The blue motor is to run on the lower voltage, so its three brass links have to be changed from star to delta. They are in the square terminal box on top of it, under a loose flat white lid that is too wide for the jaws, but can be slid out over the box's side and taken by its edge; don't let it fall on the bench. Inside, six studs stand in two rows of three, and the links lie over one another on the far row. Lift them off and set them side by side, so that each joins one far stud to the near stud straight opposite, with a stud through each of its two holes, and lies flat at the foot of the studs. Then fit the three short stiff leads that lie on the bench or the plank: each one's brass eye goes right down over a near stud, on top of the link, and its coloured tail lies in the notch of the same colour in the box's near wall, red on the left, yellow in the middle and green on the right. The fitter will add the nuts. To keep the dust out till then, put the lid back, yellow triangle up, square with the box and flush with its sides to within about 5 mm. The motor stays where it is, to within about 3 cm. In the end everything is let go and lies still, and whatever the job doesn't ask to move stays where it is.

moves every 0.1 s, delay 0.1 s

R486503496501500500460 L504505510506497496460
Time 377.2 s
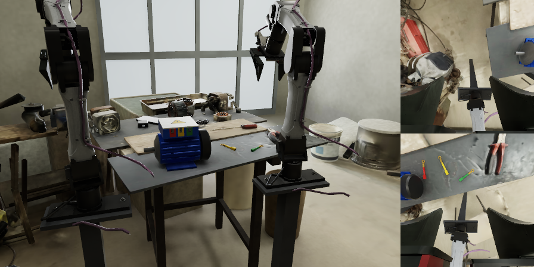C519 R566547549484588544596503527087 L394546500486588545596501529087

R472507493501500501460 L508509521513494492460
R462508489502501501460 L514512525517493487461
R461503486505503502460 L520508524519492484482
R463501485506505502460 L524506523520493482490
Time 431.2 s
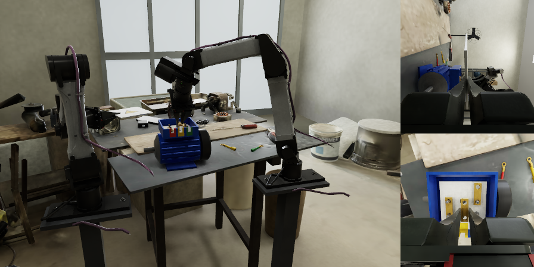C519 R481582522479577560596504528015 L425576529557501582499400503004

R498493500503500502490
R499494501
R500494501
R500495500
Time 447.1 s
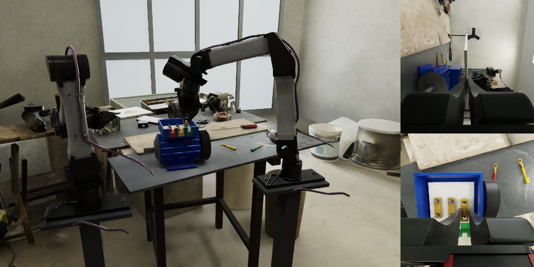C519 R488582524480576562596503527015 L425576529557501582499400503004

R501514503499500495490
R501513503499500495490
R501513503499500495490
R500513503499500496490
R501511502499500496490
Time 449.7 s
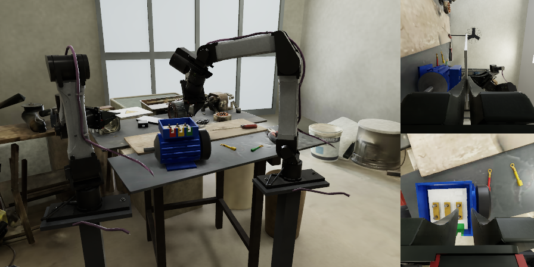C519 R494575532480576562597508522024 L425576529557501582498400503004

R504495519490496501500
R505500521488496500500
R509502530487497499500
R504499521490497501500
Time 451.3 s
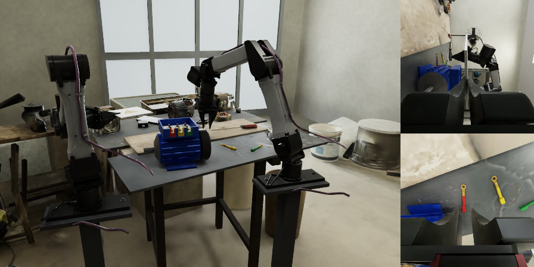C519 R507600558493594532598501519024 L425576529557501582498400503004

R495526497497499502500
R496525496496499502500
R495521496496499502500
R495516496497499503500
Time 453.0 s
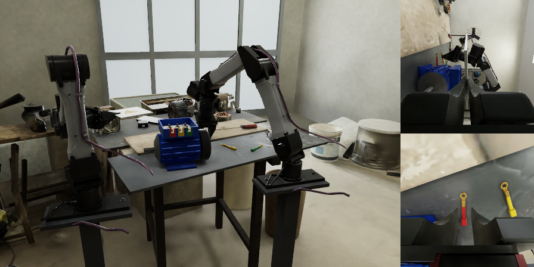C519 R506614558492595530598502519024 L425576529557501582498400503004

R498502498
R499501499
hold
hold
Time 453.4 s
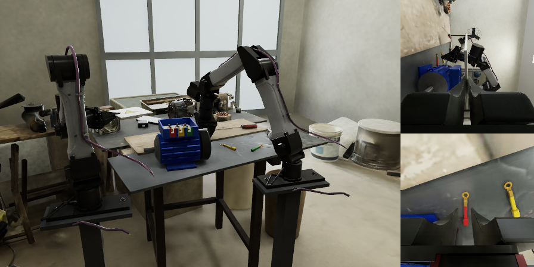C519 R505614557490595529598504520024 L425576529557501582498400503004

hold
hold
R500505499500500499500
R499509497499500498500
R499509496
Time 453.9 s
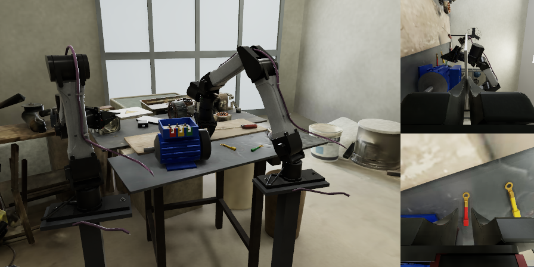C519 R505615557490595529598504520024 L425576529557501582498400503004

R500509497498500498500
R500508499
R499508500499500498500
R499506500
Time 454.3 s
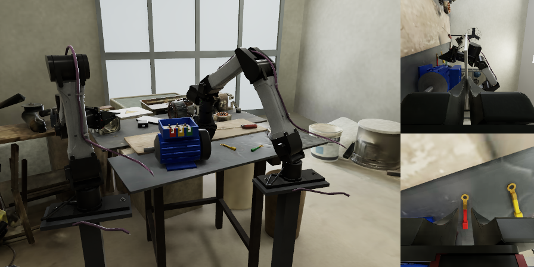C519 R506618557492596527598503520024 L425576529557501582498400503004

R499506500
R498504501500500499500
R498505501499500499500
R499504500
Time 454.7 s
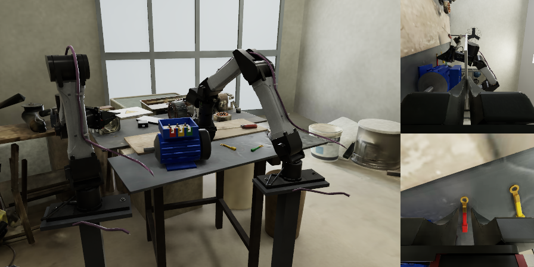C519 R506621557494597525598501520024 L425576529557501582498400503004

R498500502
R498500501
R497500501
R497500501
R497500501
R497500501
R498500501
R498500502
R498500501500500499476
R497500501500500499476
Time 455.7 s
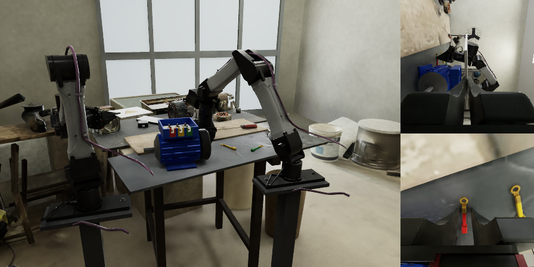C519 R506621557494597525598501520010 L425576529557501582498400503004

R497500501500500500490
R496500501500500500493
R496500501500500500493
R496500501500500500493
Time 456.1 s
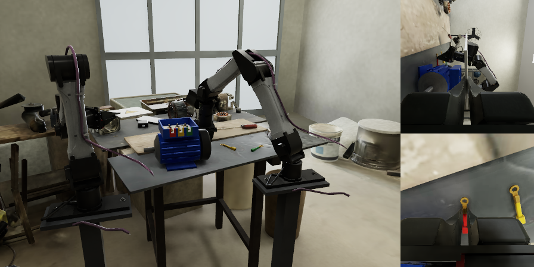C519 R506621557495597525598500520008 L425576529557501582498400503004

R502478504
R508457506
R508436508502500502493
R503421512506498506493
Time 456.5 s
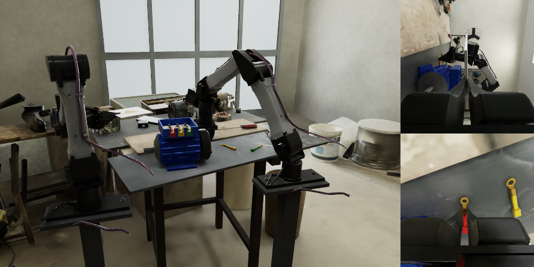C519 R509617555500598518598497520008 L425576529557501582498400503004

R501410512508498508493
R498426511509498508493
R497427509509497508493
R496429496506497506493
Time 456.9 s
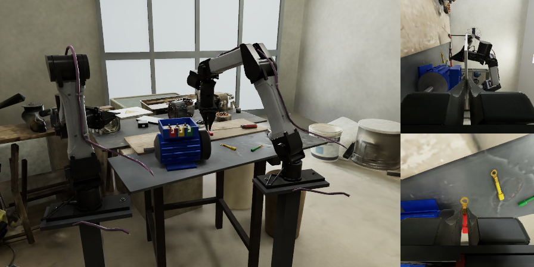C519 R509598557496598521598499521008 L425576529557501582498400503004

R492422488506497506493
R483434481508497508493
R475448473508497508493
R474460465506498506493
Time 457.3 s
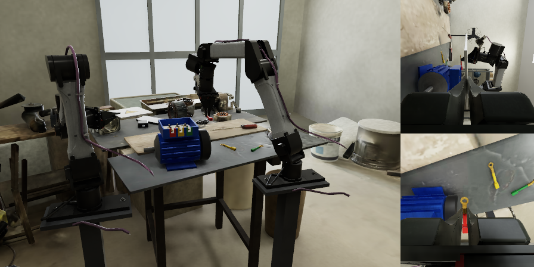C519 R505583552494598521597501524008 L425576529557501582498400503004

R475468464505500505493
R476471466506501506493
R477474466507502505493
R479474466507503505493
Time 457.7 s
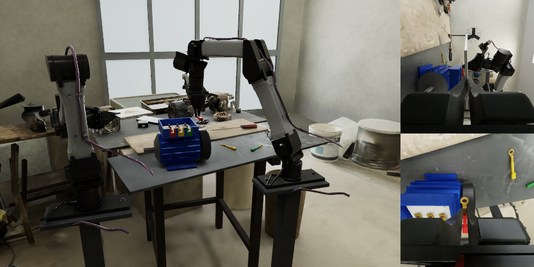C519 R495582540492598520596502528008 L425576529557501582498400503004

R480474466507503505493
R479475466506503505493
R479475467507503506493
R477477469507503506493
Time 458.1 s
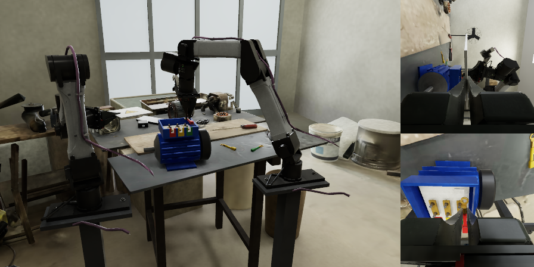C519 R486580527492597521596502529008 L425576529557501582498400503004

R479480471506503505493
R486481481505503504493
R488489486505503503493
R490495488504503501493
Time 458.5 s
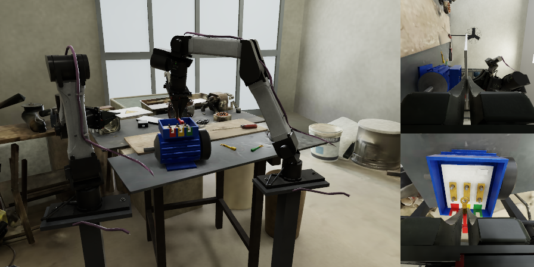C519 R480577518488597523596505529008 L425576529557501582498400503004

R489496487504502501493
R490494488504502501493
R493493491504502501493
R495492495504502502493
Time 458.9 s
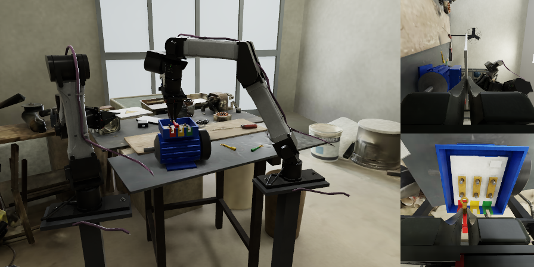C519 R476579513489597523596505528008 L425576529557501582498400503004

R498495498504502502493
R500497501504501501493
R501500502504501501493
R503503502504501500493
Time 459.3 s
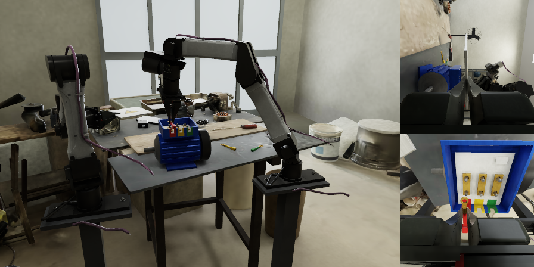C519 R474579512487596523596506528008 L425576529557501582498400503004

R505503501503501500493
R505498500503500500493
R505494501504500501493
R504492501504500501493
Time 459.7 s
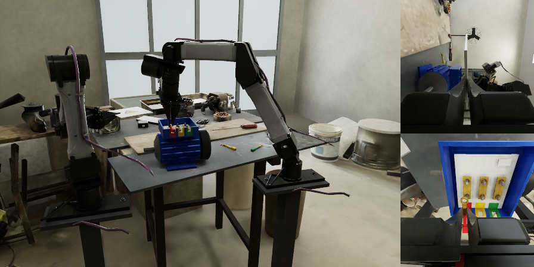C519 R474582512488597523596505527008 L425576529557501582498400503004

R505492500504500501493
R504492500504500501493
R503491500503500501493
R502489500502500502493
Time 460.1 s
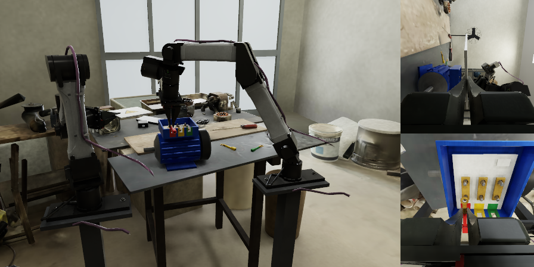C519 R475583512490596525596503527008 L425576529557501582498400503004

R502489501502501503493
R502490501
R502494501
hold
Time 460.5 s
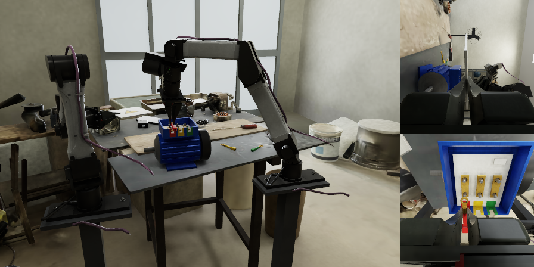C519 R475579512487595527596505527008 L425576529557501582498400503004

R500503500
R500503500
R500503500
R500503500
R499503500
R499502500
R499502500
R499502500
R499502500
R499502500
R499502500
R499502500
R499502500
R499502500
R500504502
R500506504499501498493
R501509504499501497493
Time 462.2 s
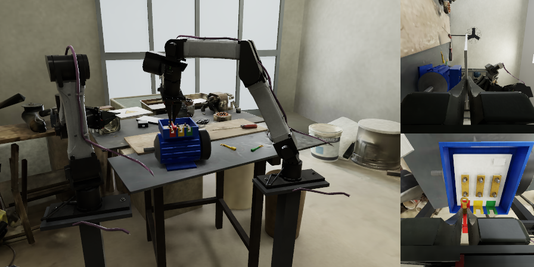C519 R475579512487595527596506527008 L425576529557501582498400503004

R501512504499501496493
R502511503499500496493
R502510503499500497493
R502510503499500496493
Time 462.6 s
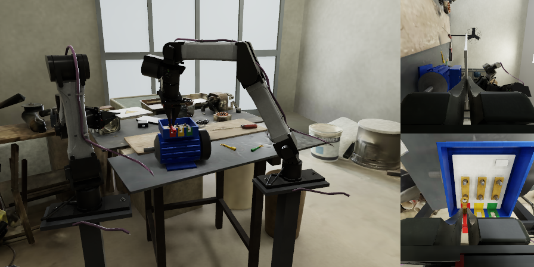C519 R475582512489596526596503527008 L425576529557501582498400503004

R502512503498501496493
R502511503499501496493
R502506503
R502503503
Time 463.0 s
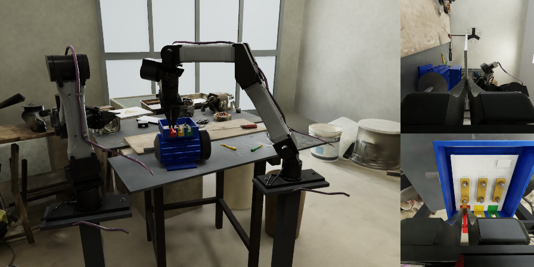C519 R475585512492596525596501527008 L425576529557501582498400503004

R502502503
R502502503
R502502503
R502502503
R502501502
R501500502
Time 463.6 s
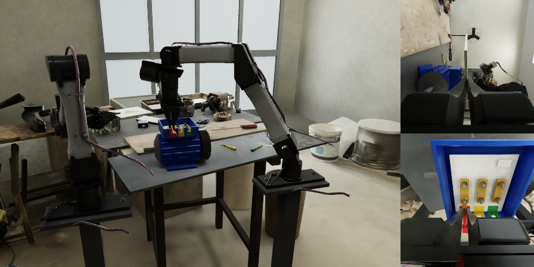C519 R475585512493597525596500527008 L425576529557501582498400503004

hold
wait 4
R500499501500500501517
R500499501500500500517
R500499501500500500513
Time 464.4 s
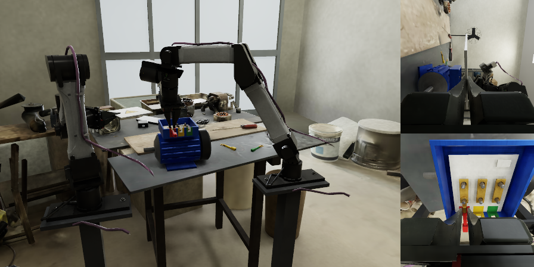C519 R475585512493597525596500526023 L425576529557501582498400503004

hold
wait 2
R499487500501499504500
R499476500502499507500
R500466499503499510500
